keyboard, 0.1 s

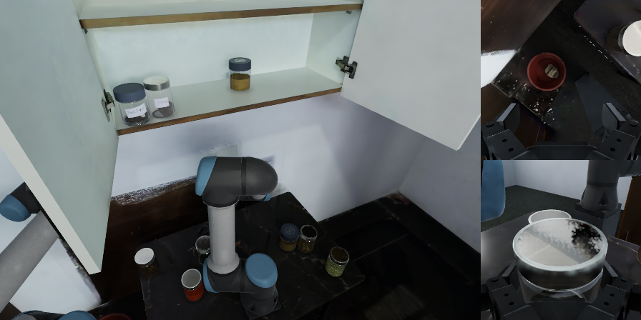R -151 981 641, -41 34 -85, -90 0 44, 78. L -607 779 602, 0 100 -1, 92 0 -38, 85. Camera 1099, 0 61 79, 100 0 0

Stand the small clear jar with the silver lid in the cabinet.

R> d1 r4 w9 i1 e2 l1 x23
